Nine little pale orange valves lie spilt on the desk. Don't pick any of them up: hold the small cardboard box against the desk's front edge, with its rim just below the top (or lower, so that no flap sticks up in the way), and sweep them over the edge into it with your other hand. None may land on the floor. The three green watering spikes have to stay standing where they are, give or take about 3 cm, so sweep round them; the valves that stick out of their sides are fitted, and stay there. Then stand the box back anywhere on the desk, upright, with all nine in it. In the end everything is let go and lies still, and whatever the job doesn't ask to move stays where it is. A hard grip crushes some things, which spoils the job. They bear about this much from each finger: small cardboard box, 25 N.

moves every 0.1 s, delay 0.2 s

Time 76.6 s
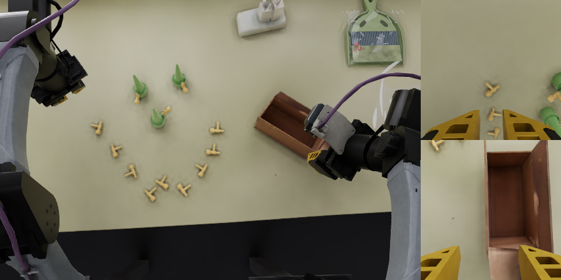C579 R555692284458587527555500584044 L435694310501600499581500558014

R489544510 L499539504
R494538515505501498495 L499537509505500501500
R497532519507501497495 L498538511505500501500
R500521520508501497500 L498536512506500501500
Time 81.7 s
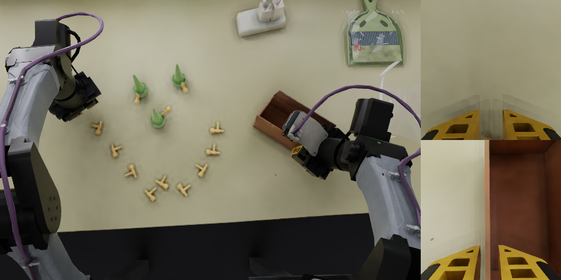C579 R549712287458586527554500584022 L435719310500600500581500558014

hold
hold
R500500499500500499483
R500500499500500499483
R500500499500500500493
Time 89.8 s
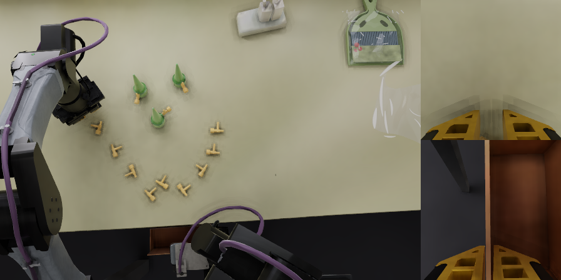C579 R495746233450586507494489599003 L436721308500600498581501558014

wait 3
L503501505504500499500
L506501509509500498500
L513502499508500498500
L520501491508499498500
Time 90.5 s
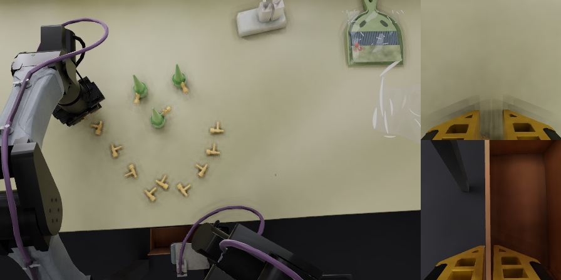C579 R496746233450586507494489599003 L437722306500600499581500558014

L527500482506498498500
L530500478505496497500
L531501475505494497500
L532501474504493497500
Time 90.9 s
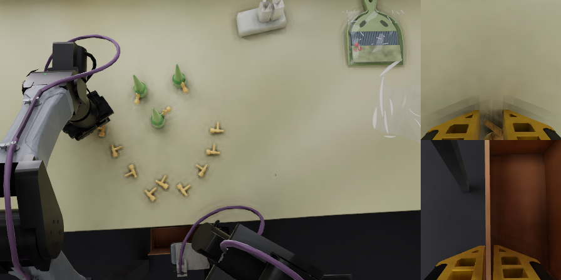C579 R496746233450587506494489599003 L444721296500600500581500559014

L533501474504493497500
L534501474504494497500
L534502472503494496500
L534501472503494496500
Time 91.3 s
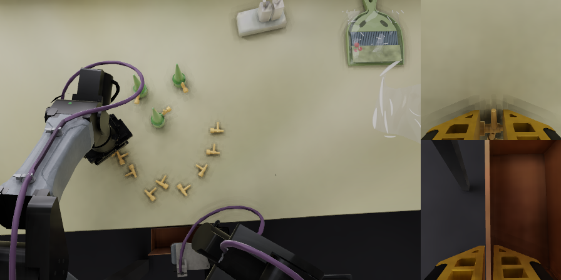C579 R496746233450587506494489599003 L453721286500600500579500561014

L535500473503495496500
L536500471502496496500
L534501464498496496500
L530501458493497496500
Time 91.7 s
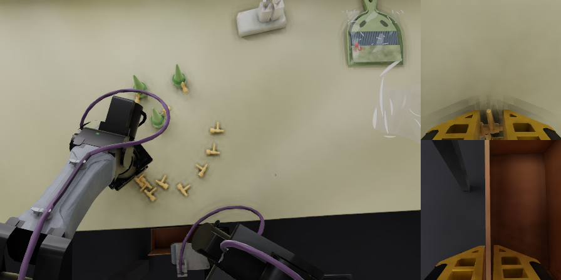C579 R496746233450587506494489599003 L465721272500600500578500562014

L531502459491497494500
L533501459490499492500
L534501459489500491500
L534501459489501490500
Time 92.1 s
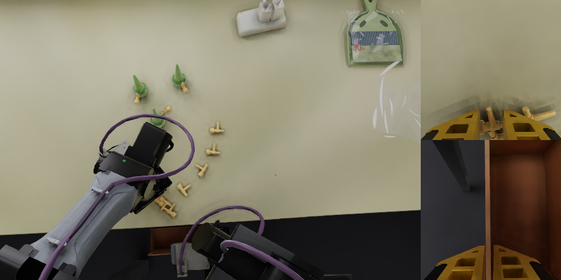C579 R496746233450587506494490599003 L475721260503600496579500561014

L530501463491501491500
L527502465493500493500
L522500470494499495500
L520499474494498497500
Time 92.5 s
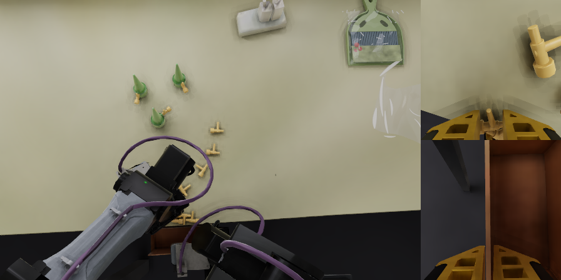C579 R496746233450587506494490599003 L483721249508599490582499557014

L514499484495497498500
L509500490495497498500
L505500494496497498500
L504500495496498498500
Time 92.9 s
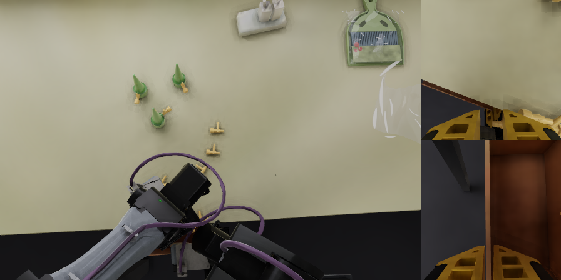C579 R496746233450587506494490599003 L486721245509599489582499558014

L504500495496499498500
L504500496496499498500
L501500492496500499500
L498500490496500500500
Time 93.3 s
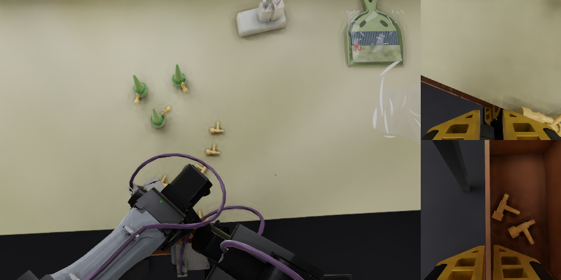C579 R496746233450587506494490599003 L487721245510599488581499559014

L497501491497500501500
L497501493
L498501494
L498500496
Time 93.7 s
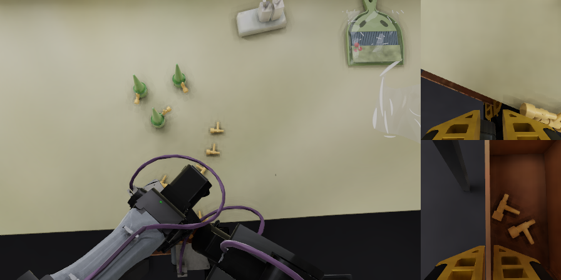C579 R496746233450587506494490599003 L487721244510598486580500560014

L498500496
L498500496
L498500496
L498500497
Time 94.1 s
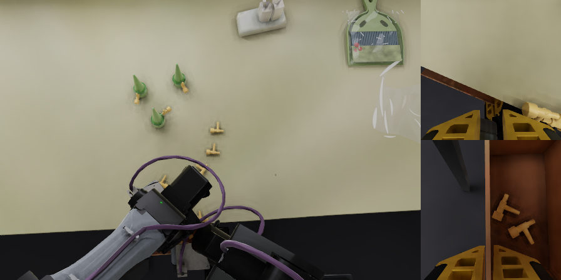C579 R496746233450587506494490599003 L487721243510598486580501560014

L499500499
hold
hold
hold
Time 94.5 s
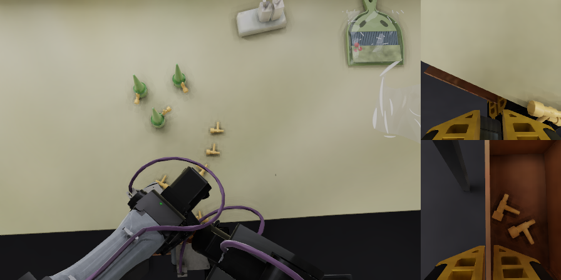C579 R496746233450587506494490599003 L486721242510598485580501559014

L500493515500502502500
L500486529499503505500
L508481552500514505500
L514482568502524504500
R505498493499500502500 L517488575504536504500
R512496487497499503500 L517493576506544504500
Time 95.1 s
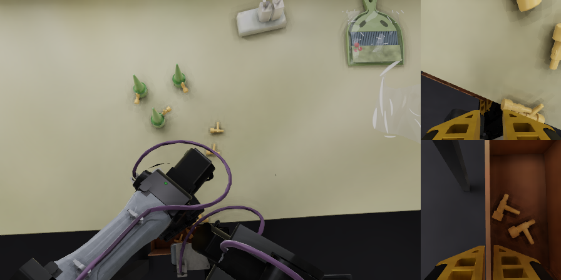C579 R496746233450587506494490599003 L491715258508598484586502551014

R519498489495499502500 L517497577507549505500
R523500496494499501500 L517499577508552505500
R514499508497499502500 L515504575507550506500
R508499511500498502500 L513509574506547506500
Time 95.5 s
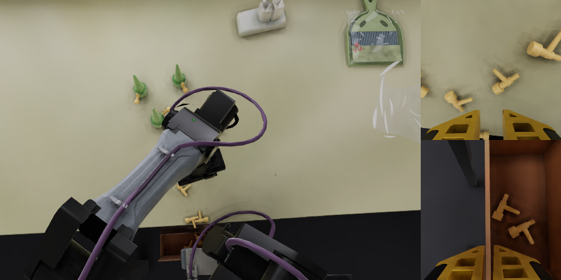C579 R503746230452587502495495600003 L500712279503599489599499517014

R504500503500496500500 L511512569505537506500
R501501499500496500500 L510514564505528505500
R499501498499497500500 L505522550504517505500
R499501498 L502531538503511504500
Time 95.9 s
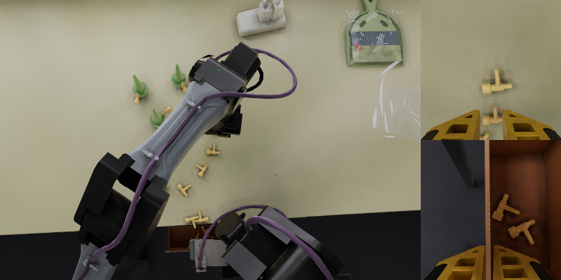C579 R505746234450587503495494600003 L509714304501600497598499478014

R499501498 L501530530504506503500
R499501498 L503525530507504500500
L507504517509502496500
L512488507511501493500
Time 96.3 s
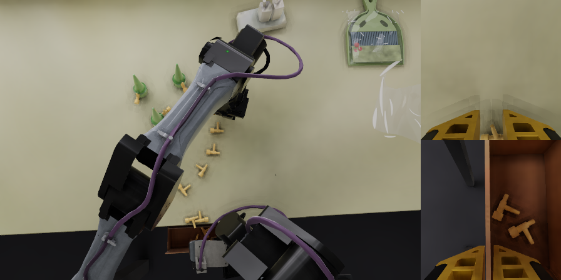C579 R505746233450587502494494600003 L510720309500600496596499473014

L505492491507501495500
L500495482504501496500
L498497475501502497500
L497497471498502498500
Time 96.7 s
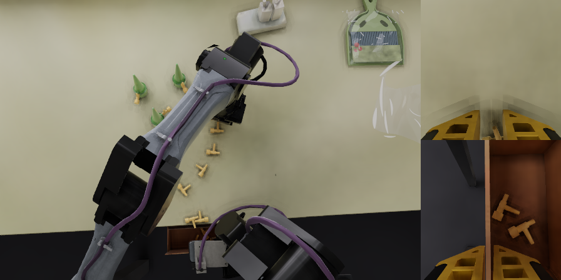C579 R505746233450587501494495600003 L508721303500600497596499472014

L496496470497502498500
L496495469497501498500
L495498467496499499500
L495498467496496498500
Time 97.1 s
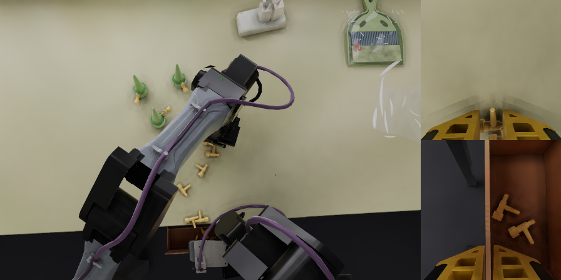C579 R505746233450587501494495600003 L503721288496599487595499470014

L495497467496494498500
L495497467496492498500
L498498467496491497500
L500499467496489497500
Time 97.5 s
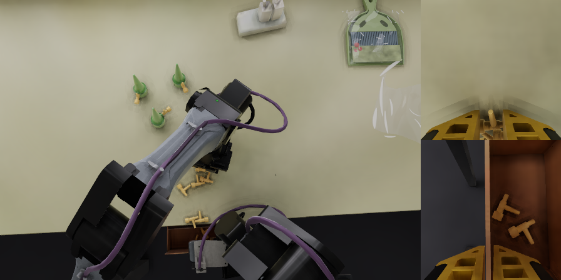C579 R505746233450587501494495600003 L499721274494597477597499474014

L500499465495488497500
L500499464494488498500
L502500468496489497500
L505501472498489496500
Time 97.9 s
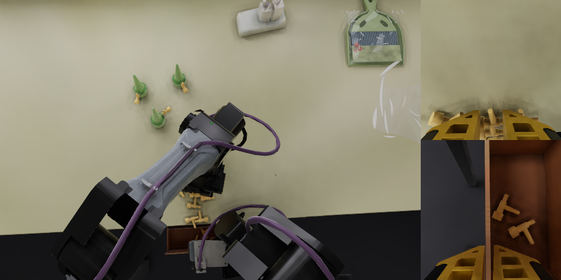C579 R505746233450587501494495600003 L496721261495595469598499482014

L501501470498492499500
L496500467496494501500
L498499478498496501500
L502500491499497500500
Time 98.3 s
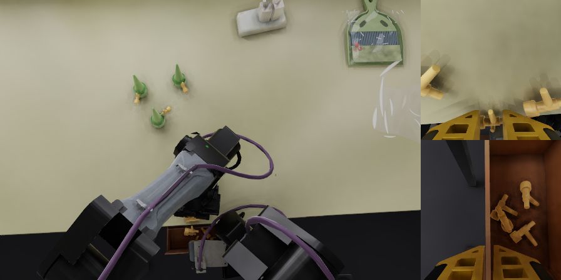C579 R505746233450587501494495600003 L494721249496593463599500489014

L505500501501498498500
L505500503501498498500
L505500503
L505500503
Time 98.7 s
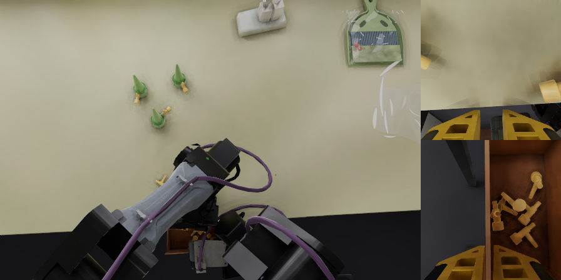C579 R505746233450587501494495600003 L494721246495592461600502491014

L503499500
L500498497501500500500
L500498496
L499499497
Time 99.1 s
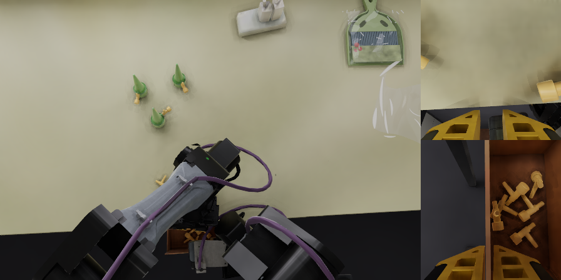C579 R505746233450587501494495600003 L494721246496592461600501492014

L499500498
L498500498
L498500498
L498500498
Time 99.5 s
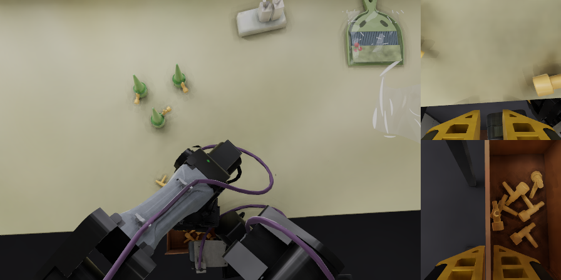C579 R505746233450587501494495600003 L494720245496592462600501492014

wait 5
L499493511499505501500
L499486521497510501500
L513481529499523495500
L523483532501533489500
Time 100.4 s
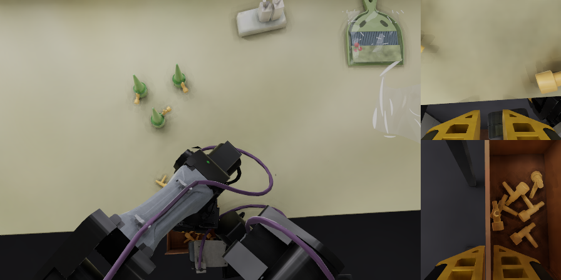C579 R505746233450587501494495600003 L495718246496592462599500489014

L531494534505541485500
L538502538508545483500
L541515537509541484500
L542524534510536486500
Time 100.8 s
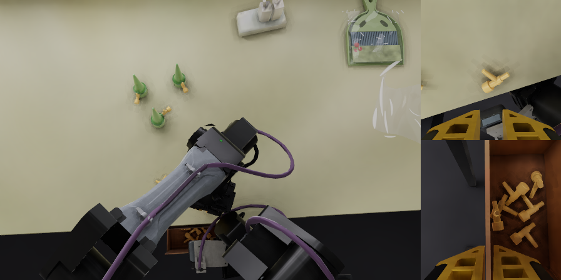C579 R505746233450587501494495600003 L506713258502595469591486460014

L524535520506525492500
L509541508503516498500
L499522507503509498500
L494504508505505497500
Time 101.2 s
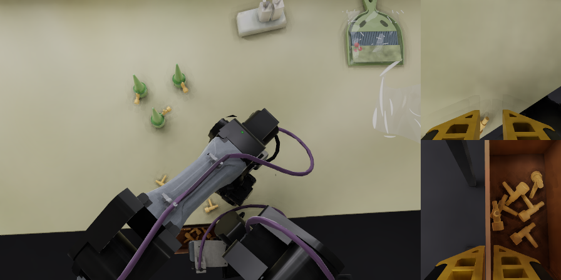C579 R505746233450587501494495600003 L514719263504596473575479438014

L489501504506503496500
L486501499507503495500
L480501493506502496500
L480501493506502497500
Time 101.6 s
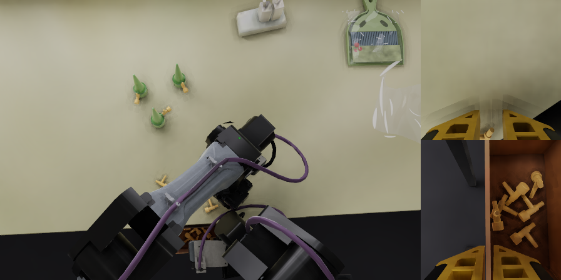C579 R505746233450587501494495600003 L510721259504596474574480436014

L480501493505502497500
L481502493505502498500
L481502493505502498500
L481502494505502498500
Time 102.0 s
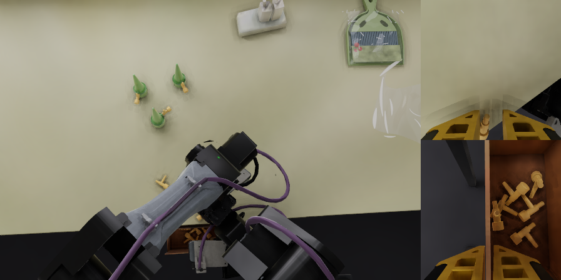C579 R505746233450587501494495600003 L501721251504596474574480436014

L478501492503502500500
L476500490500502502500
L483501496500502502500
L490501502501503501500
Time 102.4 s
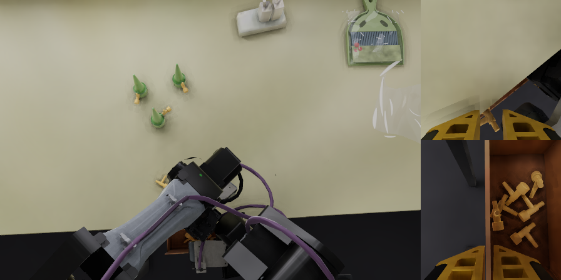C579 R505746233450587501494495600003 L495720245503596474574480436014

L494501505501503501500
L495501505501503501500
L495501505
L495501505
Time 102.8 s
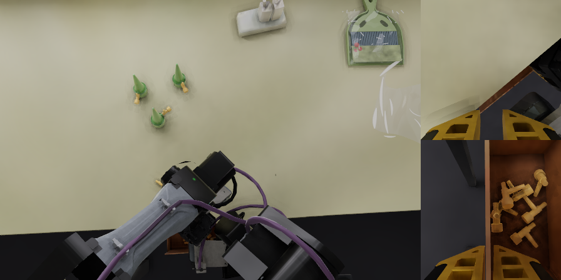C579 R505746233450587501494495600003 L494720245503596473574480436014

L494500500
L494499495500501502500
L495499494
L497499495
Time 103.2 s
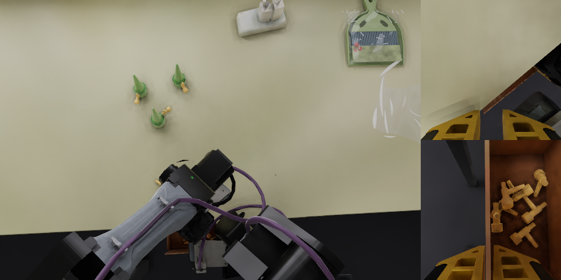C579 R505746233450587501494495600003 L493721245502597474573481435014

L498499496
L498500496
L499500496
L499499496
L499499497
L499499498
hold
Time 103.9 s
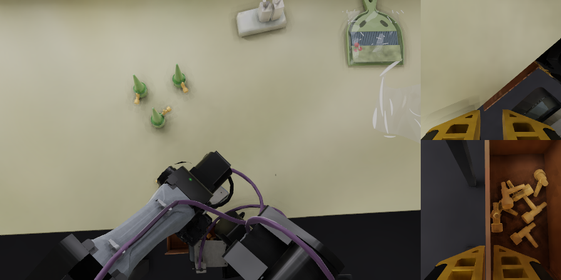C579 R505746233450587501494495600003 L492720245502596474573481435014

hold
hold
hold
hold
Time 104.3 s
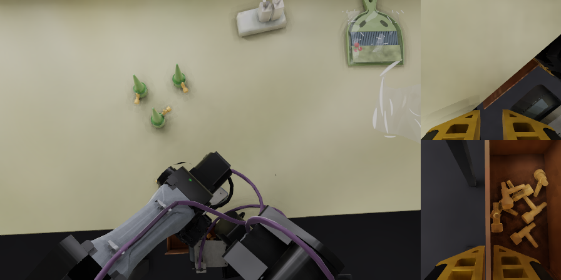C579 R505746233450587501494495600003 L492720244501596473573481434014

hold
L498492512498495504500
L497483524497491508500
L497479544501478510500
L495482558504467512500
R488498502504501502500 L490491564506459513500
R475496504507502503500 L491498567507456513500
